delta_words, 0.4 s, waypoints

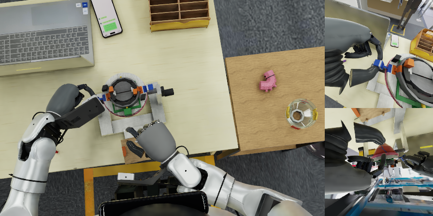R -92 1044 134, -67 58 46, -7 -66 75, 30, tips 68 93 119, 66 122 143, 46 91 76, 21 106 83, 1 113 79. L -191 1038 234, 65 75 10, 19 -3 -98, 12, tips 58 -114 89, 56 -132 122, 32 -104 59, 13 -114 66, -8 -116 61. Camera 1233, 0 98 20, 100 0 0

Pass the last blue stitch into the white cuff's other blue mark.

R right 0 tipaway 0 open 3t500500500i500499500m500500500 L right 4 up 1 away 1 tipnear 1 tipleft 8 close 12t500500501i500500500
